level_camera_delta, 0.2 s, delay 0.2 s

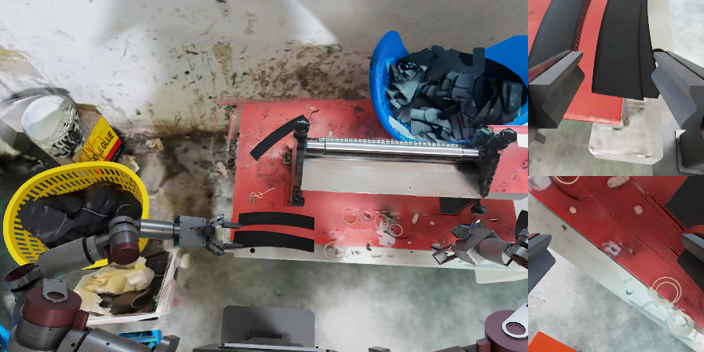R 507 1108 238, 2 95 32, 79 -21 58, 82. L -74 1219 266, 82 57 5, 5 2 -100, 50. Camera 1250, 0 94 35, 100 0 0

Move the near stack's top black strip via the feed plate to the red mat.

R500500500 L500500500500500500479
